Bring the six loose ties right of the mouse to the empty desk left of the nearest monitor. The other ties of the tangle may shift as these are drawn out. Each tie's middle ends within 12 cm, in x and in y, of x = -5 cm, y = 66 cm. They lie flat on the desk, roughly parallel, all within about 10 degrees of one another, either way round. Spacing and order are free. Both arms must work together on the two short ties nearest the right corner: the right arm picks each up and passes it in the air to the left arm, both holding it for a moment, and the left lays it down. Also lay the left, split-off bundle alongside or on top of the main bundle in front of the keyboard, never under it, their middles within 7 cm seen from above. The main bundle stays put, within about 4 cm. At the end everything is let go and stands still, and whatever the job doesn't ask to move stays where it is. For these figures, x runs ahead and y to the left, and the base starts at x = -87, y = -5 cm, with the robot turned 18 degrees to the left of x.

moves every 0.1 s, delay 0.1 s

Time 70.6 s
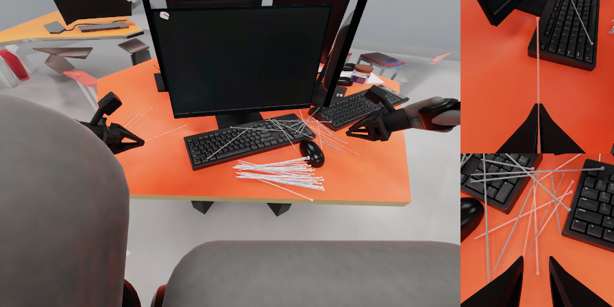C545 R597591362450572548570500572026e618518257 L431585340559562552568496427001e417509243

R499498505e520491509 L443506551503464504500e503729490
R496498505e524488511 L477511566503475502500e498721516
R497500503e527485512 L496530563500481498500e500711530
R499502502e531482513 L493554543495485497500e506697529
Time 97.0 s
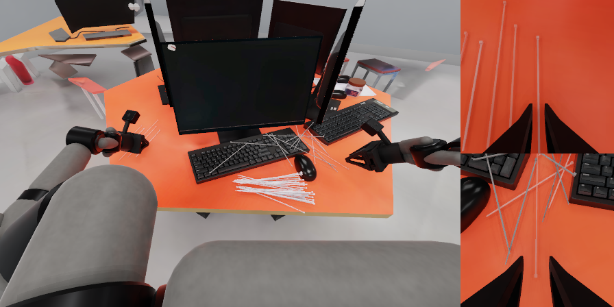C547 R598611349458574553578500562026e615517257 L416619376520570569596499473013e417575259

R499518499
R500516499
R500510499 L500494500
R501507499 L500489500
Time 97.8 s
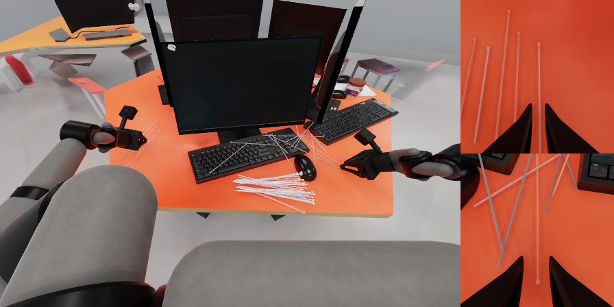C547 R598619349458574553579500562013e615521260 L416611375520569570596500473019e415573257

R500500499500500499487 L516473474500508500508
R501500499 L521481464498513499500
R502499499 L526488457496518499500
R502498498 L527491456496520499500
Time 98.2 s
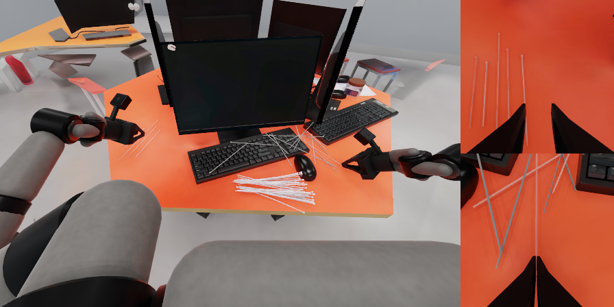C547 R598619349458574553579500561001e615520260 L422597364529567568591502458027e413571248

R504493495498500497500 L529494455496520499500
R506488492496500496500 L529495454497520499500
R510482487493500494500 L528493456498520500500
R513476485492499492500 L527493457497519499500
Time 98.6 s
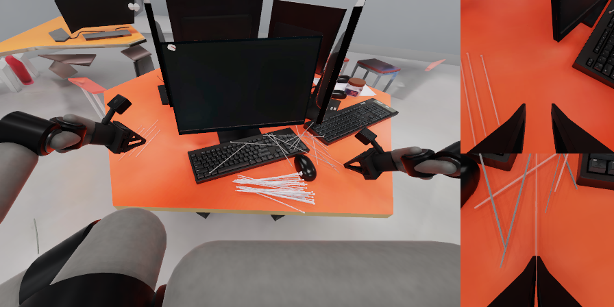C547 R600617346462578549580501561001e615518257 L433591347546569556576502435027e413571237

R518477480493499493500 L533494468497519499500
R521482475495499495500 L538495478498520499500
R526490468497500496500 L545495491499520500500
R528493465498500497500 L548494499499520500500
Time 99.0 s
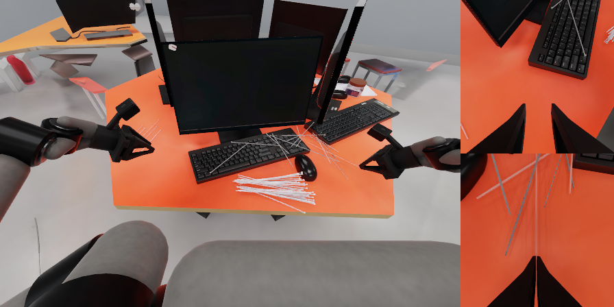C547 R607611336467585542579500561001e614512249 L446589338559569541557501418027e413570234

R525491467 L553494503499521499500
R520487471499499499500 L551490504500520500500
R498477483500494500500 L550491504500520501500
R480470493501491501500 L550490505501520501500e490440538
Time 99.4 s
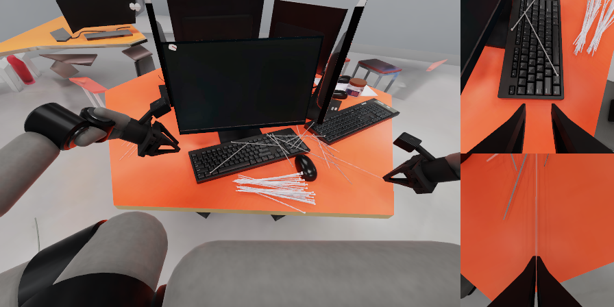C547 R614607324467586540578501563001e614509239 L467589340569569521531498405027e410557245

R458468506502485502500 L549489505501520501500e496420543
R448471511503481503500 L546492506500519502500
R442474514503479504500 L546496504499518503500
R439477515503479504500 L546497504499517503500
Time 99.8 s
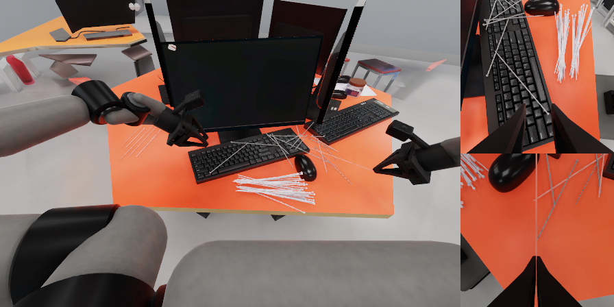C547 R595597327454583533562503579001e613507237 L488585342573568503503500400027e412531262

R438480515503478503500 L546498504499513502500
R437482515503478503500 L545505502497508502500
R436488515503478504500e504507530 L535504501497503501500
R435493514503478504500e504511535 L525500501
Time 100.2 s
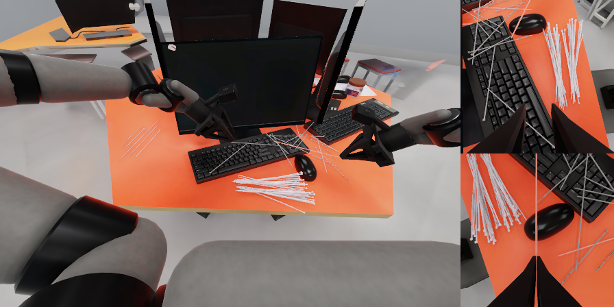C547 R570588336442578523536499593001e613508247 L505583344571570493490500401027e422516276

R436505508500480504500 L511500501
R437510505499482503500 L503501501
R440500513502487502500
R444498514502492501500
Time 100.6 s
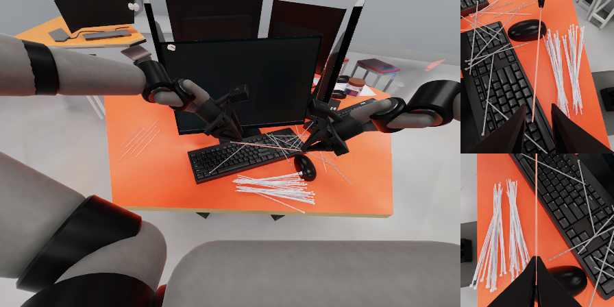C547 R544589339433574508512501599001e612512261 L508584344571570493490500400027e425515279

R461499510501497500500
R476499506
R492500503
R498498503
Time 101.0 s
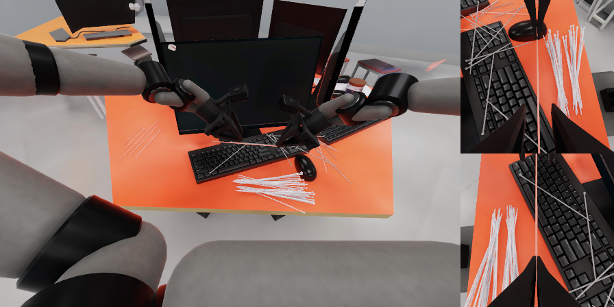C547 R533589342433574506509499600001e609514269 L508584344572569493490499400027e425515279

R501498502
R501498502
R501498502
R501498501
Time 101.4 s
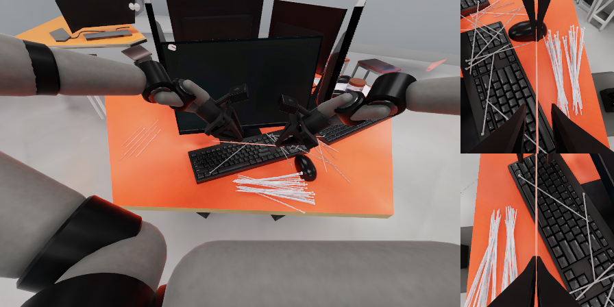C547 R533589342433574507509499600001e609514270 L508584344572569493490499400027e425515279

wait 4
L503502500
L506505500
L512511499
L516516499501499500500
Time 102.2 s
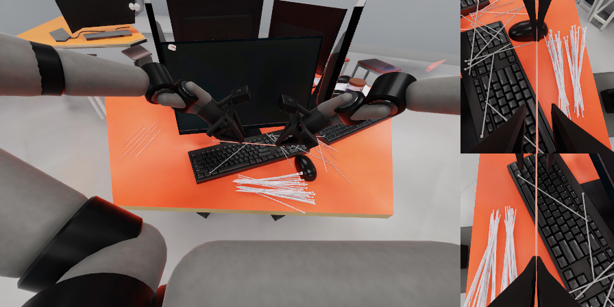C547 R533589342433574507510499600001e609514270 L510586344572569493491499400027e426515281

L515516498
L513514497
L508507497
L503502499
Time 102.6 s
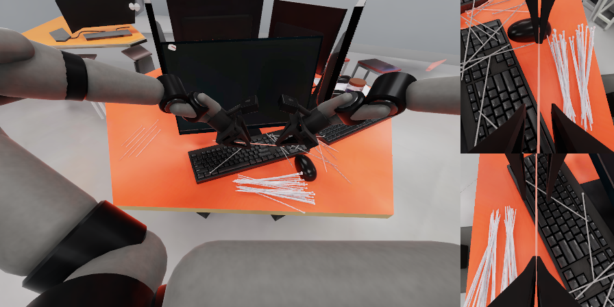C547 R533589342433574507510499600001e609514270 L515592344571570494492500400027e429516284

L501498500500499500474
L501498500500500500474
L501499499500500500488
L500499499
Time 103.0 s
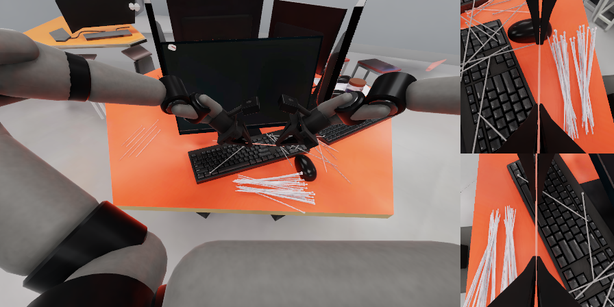C547 R533589342433574507510499600001e609514270 L515592344572569495493500400002e429516285

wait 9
R500499500500500500527
R500499500500499500527
R500499500500499500519
hold
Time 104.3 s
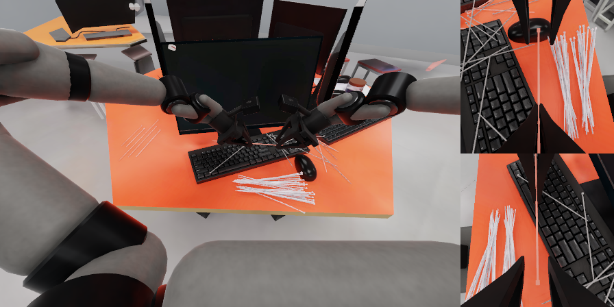C547 R533589342433574507510499600026e609514270 L515592344572569495493500400001e429516285

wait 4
R501499500
R513498499 L495498500
R525497498 L490497501
R546497497 L469498501
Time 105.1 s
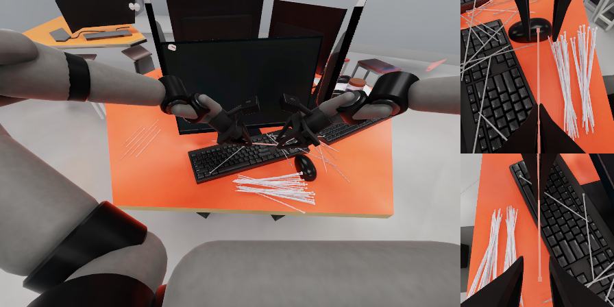C547 R537588342433574506508499600026e610514267 L514592345572569495494500400001e427518282

R557497496 L452497499
R563498495 L439498499500494499500
R563500493 L437499497501489499500
R555500493 L435501495501482499500
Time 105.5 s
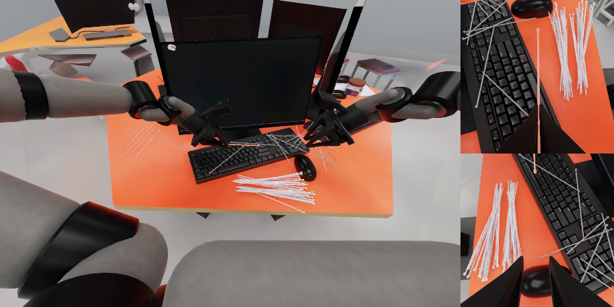C547 R559586340433574507508499600026e613512258 L490594344571570500501499400001e417527270

R548500494 L436499496501478498500
R528499496 L438496497502476497500
R514500498 L431497499502473497500e504611433
R503500498 L421504496501469496500e516587439
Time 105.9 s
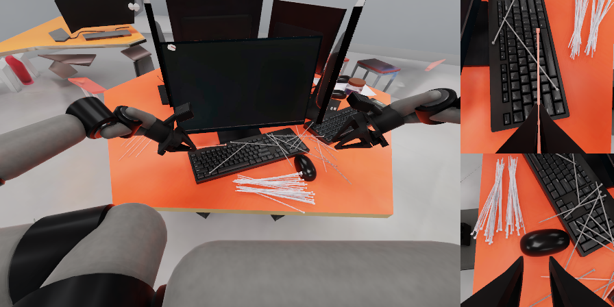C547 R573586339433574507510499600026e614511254 L466592344566572523529504404001e409552248

L424517489498470495500
L433516489497475497500
L432510493499475498500
L443511505499475499500
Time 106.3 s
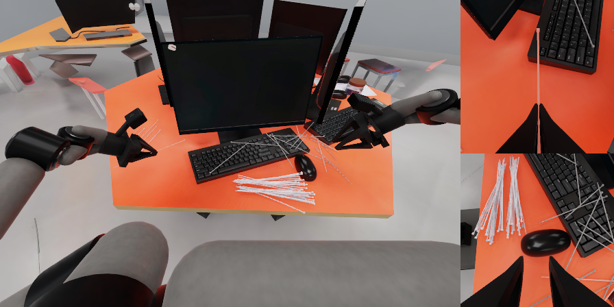C547 R573586339433574507510499600026e614511254 L436597341555569547564502423001e414572233

L454515516499475499500
L476516538499475499500
L490510557501475500500
L500509564502478501500
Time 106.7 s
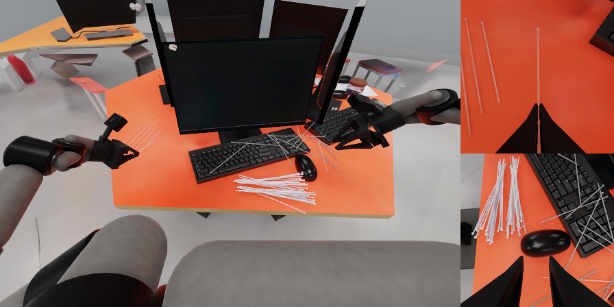C547 R573586339433574507509499600026e614511254 L424609354535571561588498452001e415575239

L497503568503479502500e508501560
L495504556503485500500e513505550
L496504546504491499500
L493505527503495501500
